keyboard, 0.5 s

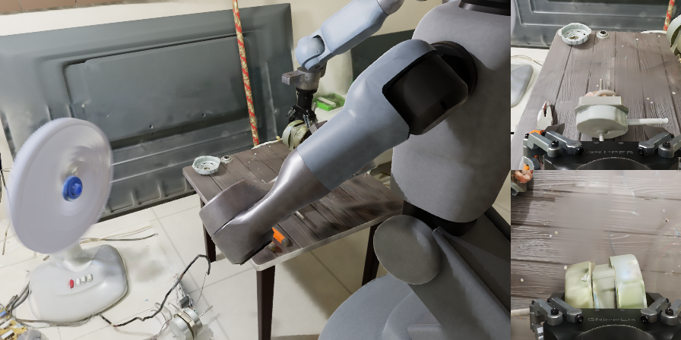R 149 688 1289, -7 100 -7, -55 2 84, 93. L 99 665 996, -38 71 59, 84 0 55, 103. Camera 1196, 0 53 85, 100 0 0

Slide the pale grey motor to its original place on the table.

R> f30 l3 x41 L> a14 f24 w19
